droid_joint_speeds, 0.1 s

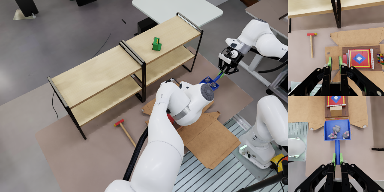R joints 61 -77 -67 -140 -36 99 -68, 375 -445 149, -2 54 -84, 100 3 0, 15. L joints 74 5 -133 -120 36 119 -75, 380 -15 188, 46 13 -88, 2 -99 -14, 24. Camera 9 392 1150, 44 -32 -84, -60 -80 0

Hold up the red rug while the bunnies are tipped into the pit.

[0.00, 0.00, 0.00, 0.00, 0.00, 0.00, 0.00, 1.00, -0.31, 0.10, 0.29, 0.14, -0.06, -0.03, 0.01, 0.73]
